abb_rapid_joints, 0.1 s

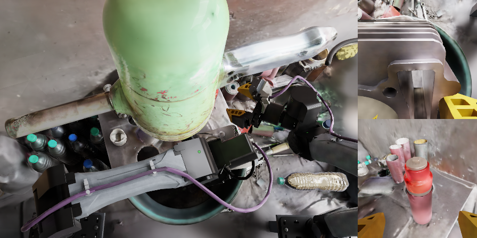R joints 19 94 36 38 -40 -11, 349 -127 138, 47 84 -26, 87 -49 -3, 70. L joints -71 114 100 -55 -6 7, 171 -72 135, 22 -30 -93, -96 -25 -14, 40. Camera 28 34 824, 36 0 -93, 1 -100 0
T_ROB_R: MoveAbsJ [19.0,93.6,35.5,38.2,-40.4,-11.3], vmax, fine, tool0;
T_ROB_R: g_MoveTo 70.4;
T_ROB_L: MoveAbsJ [-70.8,113.8,99.5,-54.8,-6.1,7.2], vmax, fine, tool0;
T_ROB_L: g_MoveTo 39.6;

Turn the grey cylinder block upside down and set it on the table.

T_ROB_R: MoveAbsJ [20.0,94.3,36.7,37.7,-39.7,-11.9], vmax, fine, tool0;
T_ROB_R: g_MoveTo 71.0;
T_ROB_L: MoveAbsJ [-69.0,119.3,102.9,-63.8,-4.6,4.5], vmax, fine, tool0;
T_ROB_L: g_MoveTo 14.9;
